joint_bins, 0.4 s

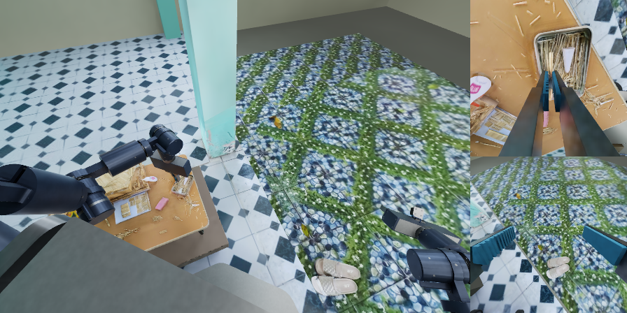R joints 111 -91 72 78 -10 -53 -157, 634 -404 168, 74 0 -68, 0 -100 -1, 92. L joints -109 -75 120 -71 -22 81 -25, 512 465 45, 0 0 -100, 5 -100 0, 5. Torso joints 491. Base. Head 22 52. Camera 145 29 860, 57 23 -79, 38 -93 1

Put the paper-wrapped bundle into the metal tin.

128 128 128 128 128 128 128 254 128 127 128 129 130 127 120 4 128 128 128 128 128 128
